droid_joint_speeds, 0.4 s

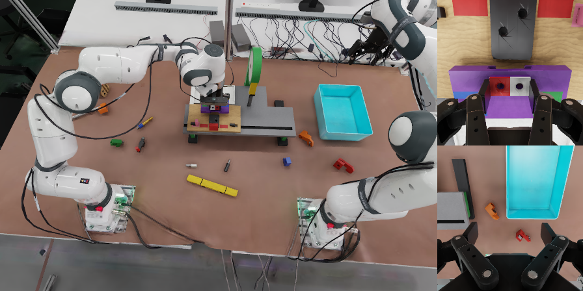R joints 0 2 -5 -93 0 91 -5, 549 -569 427, -8 -1 -100, 3 -100 0, 87. L joints -2 41 -56 -93 35 115 111, 465 33 184, -1 0 -100, -5 100 1, 47. Camera -163 -22 1113, 41 2 -91, 7 -100 1

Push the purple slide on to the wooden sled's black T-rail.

[0.00, 0.00, 0.00, 0.00, 0.00, 0.00, 0.00, 0.00, 0.00, 0.00, 0.00, -0.01, 0.00, 0.01, -0.02, 0.93]
